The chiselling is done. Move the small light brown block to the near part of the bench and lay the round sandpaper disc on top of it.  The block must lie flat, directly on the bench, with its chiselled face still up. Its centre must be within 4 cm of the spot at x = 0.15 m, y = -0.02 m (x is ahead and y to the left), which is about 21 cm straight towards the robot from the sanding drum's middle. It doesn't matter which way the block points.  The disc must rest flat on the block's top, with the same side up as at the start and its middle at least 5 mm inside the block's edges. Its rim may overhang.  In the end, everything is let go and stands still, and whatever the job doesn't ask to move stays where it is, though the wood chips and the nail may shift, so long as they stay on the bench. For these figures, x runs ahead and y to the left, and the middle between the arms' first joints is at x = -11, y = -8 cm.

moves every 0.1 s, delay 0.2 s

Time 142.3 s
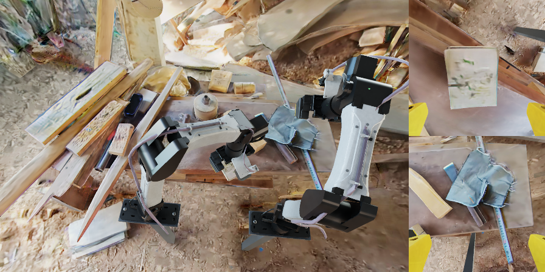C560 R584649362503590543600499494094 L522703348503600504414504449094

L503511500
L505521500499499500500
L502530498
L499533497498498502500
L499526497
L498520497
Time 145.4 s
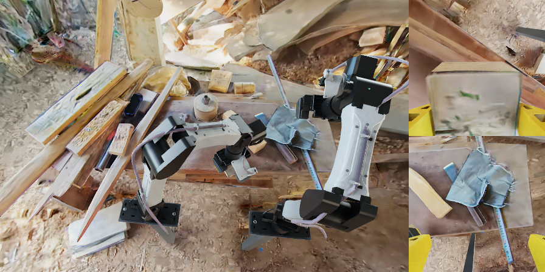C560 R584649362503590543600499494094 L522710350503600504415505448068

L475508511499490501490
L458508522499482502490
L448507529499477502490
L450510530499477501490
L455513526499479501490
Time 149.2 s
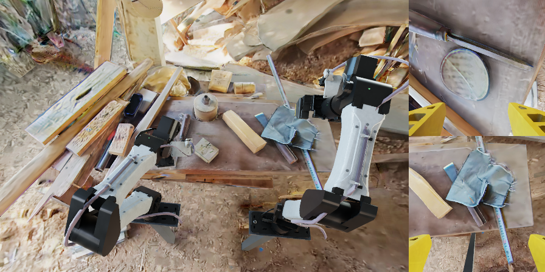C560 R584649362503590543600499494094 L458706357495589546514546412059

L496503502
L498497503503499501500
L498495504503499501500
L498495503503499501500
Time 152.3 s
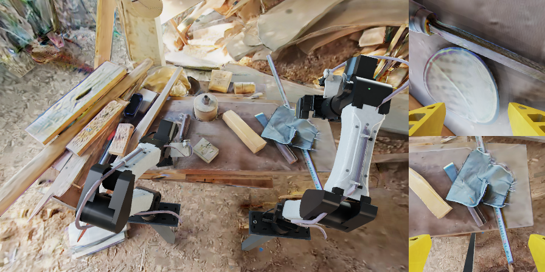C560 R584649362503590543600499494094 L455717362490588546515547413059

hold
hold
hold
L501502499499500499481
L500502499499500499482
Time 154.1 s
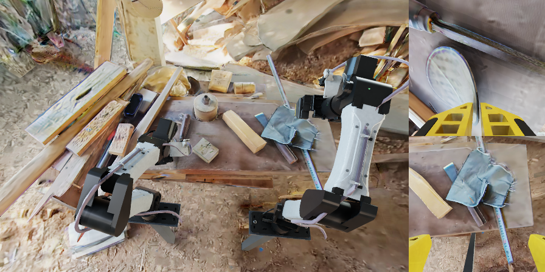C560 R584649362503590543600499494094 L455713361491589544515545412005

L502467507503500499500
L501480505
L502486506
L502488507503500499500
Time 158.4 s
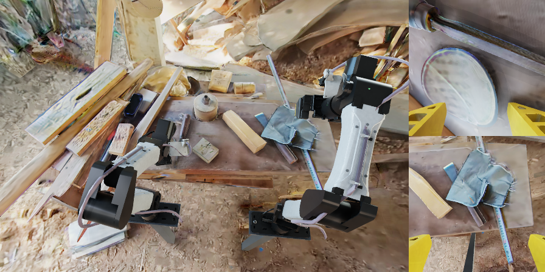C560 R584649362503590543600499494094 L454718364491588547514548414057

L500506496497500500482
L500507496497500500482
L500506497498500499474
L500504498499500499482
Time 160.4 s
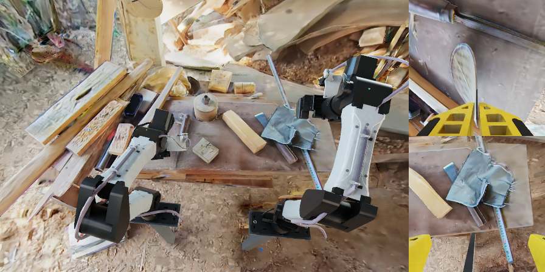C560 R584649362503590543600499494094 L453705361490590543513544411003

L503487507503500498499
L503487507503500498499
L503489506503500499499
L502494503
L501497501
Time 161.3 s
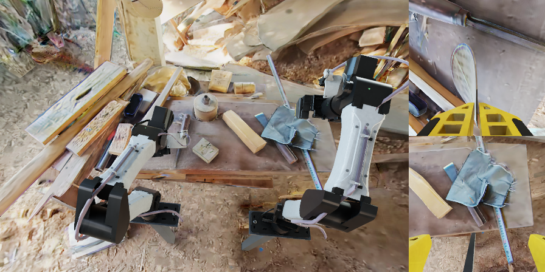C560 R584649362503590543600499494094 L453702363491589545514546412003

L511500495507505500499
L523501490514510500499
L534504485521516500499
L536510481523517502499
L535513482525516503499
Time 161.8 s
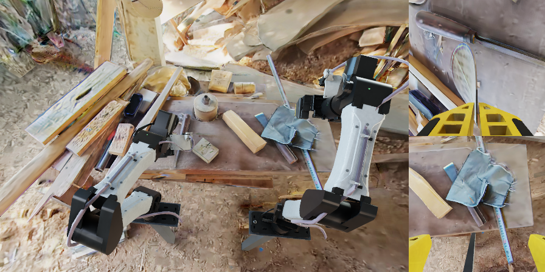C560 R584649362503590543600499494094 L461699363499582557507557418003

L533513483526515503499
L531517484520509506499
L530520484515505509499
L528519489509498507499
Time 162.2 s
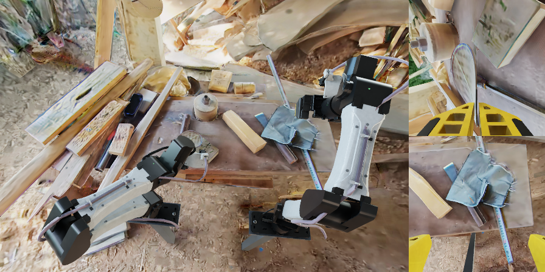C560 R584649362503590543600499494094 L480698359521559578491580441003

L525515493506494504499
L508519497504492503499
L498520499504493501499
L495510503504494499499
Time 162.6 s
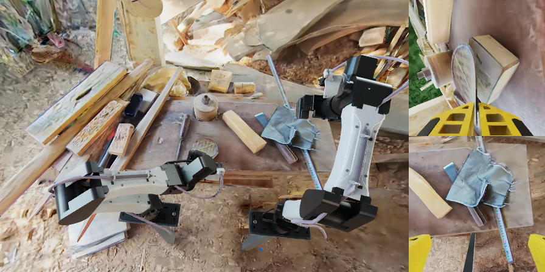C560 R584649362503590543600499494094 L493704354522556580481583447003

L494507503503496500499
L493506502502497501499
L492507501501498502499
L491508500501498503499
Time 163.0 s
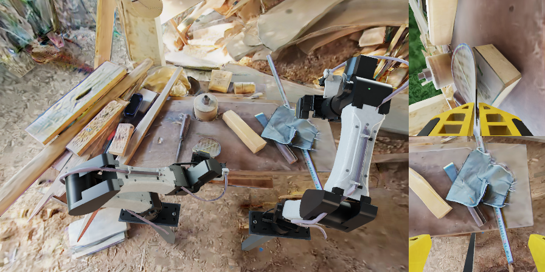C560 R584649362503590543600499494094 L496705355522552582486585449003

L491508500501498503499
L491508500501498503499
L491508500501498503499
L491508500500498503499
L494506500
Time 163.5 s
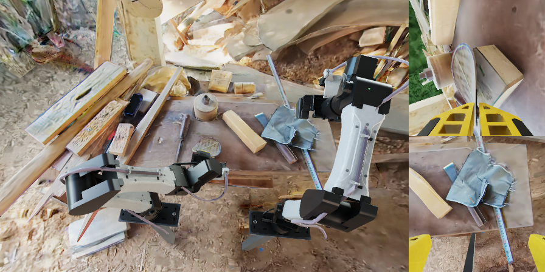C560 R584649362503590543600499494094 L495705355521552583486585450003

L497503500
L498502500
hold
hold
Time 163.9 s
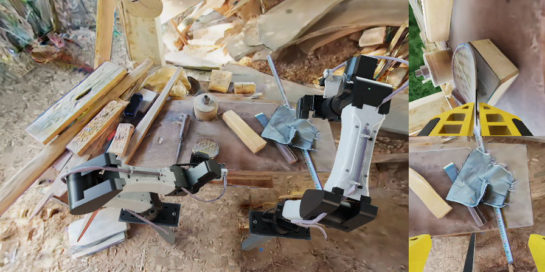C560 R584649362503590543600499494094 L494706355519552583485585450003

hold
L500500500500500500517
L500501499500500500517
L501489493501500498511
L503476487501500495500
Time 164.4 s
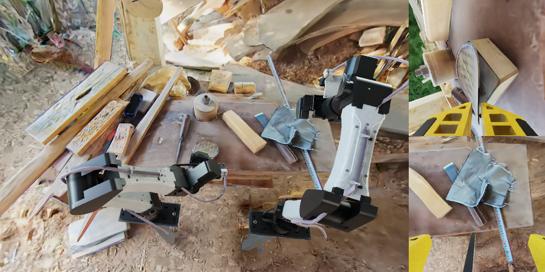C560 R584649362503590543600499494094 L494706355519552583485585450013

L503458483502500493506
L506442485503499490506
L506444489503498491536
L504454491502497494533
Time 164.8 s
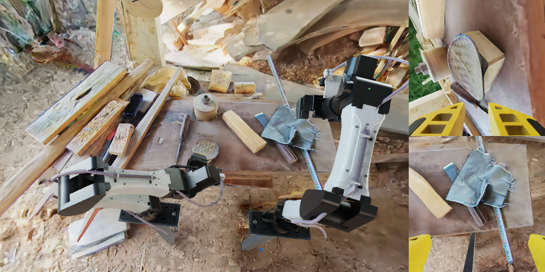C560 R584649362503590543600499494094 L491702349518555582480583449022

L504471495501498495515
L506480499501498494500
L506485501501499494500
L506486500501500495500
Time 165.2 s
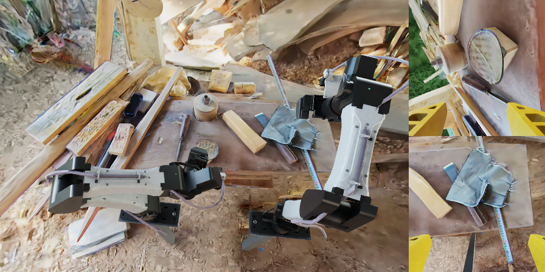C560 R584649362503590543600499494094 L490693346517554583481584449056

L506486500501500496500
L506487500501500496500
L505489500501500497500
L503494500
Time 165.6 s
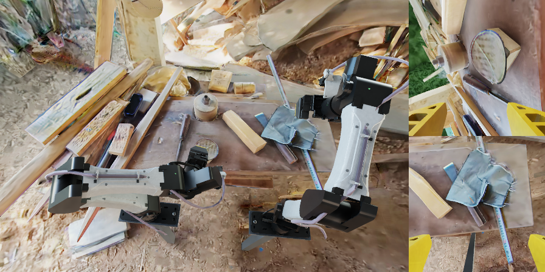C560 R584649362503590543600499494094 L490691346517553583483585449056

L501497500
hold
hold
hold
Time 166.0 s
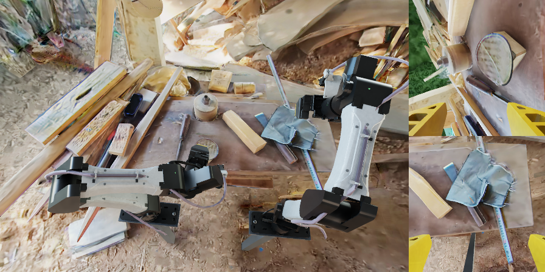C560 R584649362503590543600499494094 L491689346518552583485585450056

hold
hold
hold
hold
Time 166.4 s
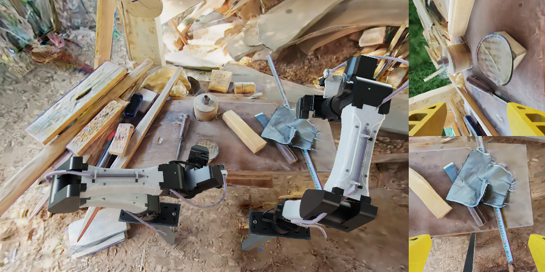C560 R584649362503590543600499494094 L491689346518552583485585450056

hold
hold
hold
hold
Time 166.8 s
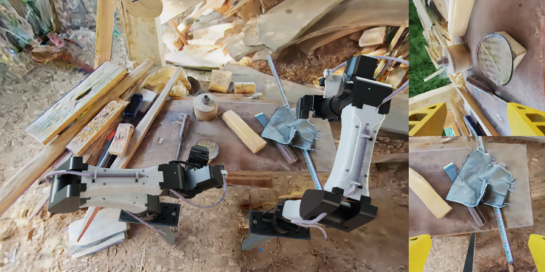C560 R584649362503590543600499494094 L491689346518552583485585450056

hold
hold
hold
hold
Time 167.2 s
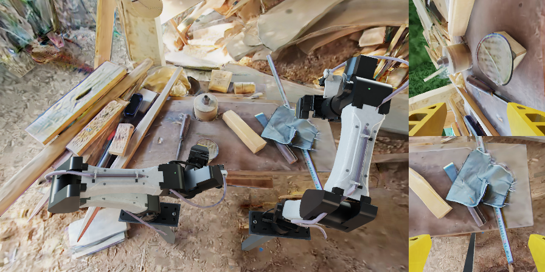C560 R584649362503590543600499494094 L491689346518552583485585450056

done
